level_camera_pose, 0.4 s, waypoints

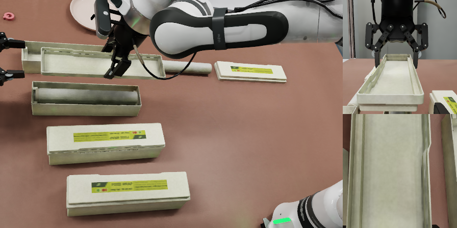R 42 690 581, -28 96 -5, -20 0 98, 80. L -157 686 542, 98 -1 21, 21 0 -98, 89. Camera 892, 27 80 53, 95 -32 0
R510673395472596495480500598080 L461672385598499521521500402089

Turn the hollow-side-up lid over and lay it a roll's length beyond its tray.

R510673395472596495480500598040 L469674387598500520520500402089
